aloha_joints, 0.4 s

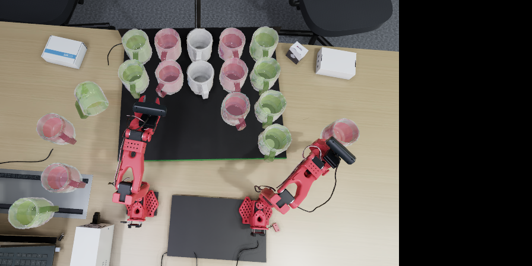R joints 45 -9 25 25 -89, 200 -402 110, 54 -53 -66, 71 70 1, 36. L joints 7 -16 10 38 92, 290 162 182, 84 -9 -53, -12 -99 -1, 35. Camera 2 0 919, 25 1 -97, 6 -100 0
[0.118, -0.277, 0.176, 0.656, 1.600, 0.30, 0.777, -0.153, 0.431, 0.433, -1.546, 0.31]

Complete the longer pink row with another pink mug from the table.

[0.111, -0.280, 0.176, 0.653, 1.594, 0.31, 0.780, 0.102, 0.355, 0.242, -1.545, 0.31]
